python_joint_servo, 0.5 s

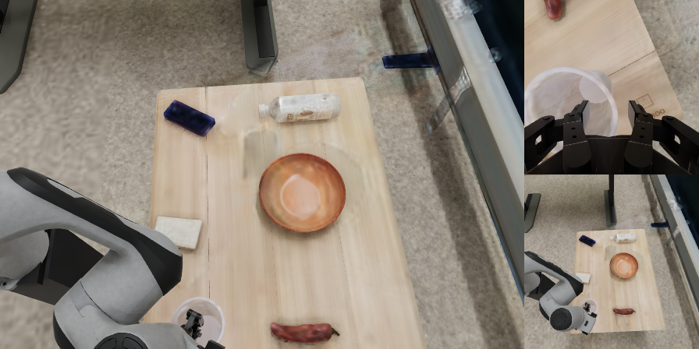R joints -12 9 -20 -139 18 146 -63, 416 -251 115, 6 11 -99, -50 -86 -12, 45. Camera 558 -309 931, 3 45 -89, 100 -8 -1
arm.servo_j([-0.214, 0.154, -0.354, -2.430, 0.320, 2.542, -1.094])
arm.gripper.move(0.045)

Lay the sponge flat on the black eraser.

arm.servo_j([-0.206, -0.053, -0.366, -2.502, 0.132, 2.438, -0.971])
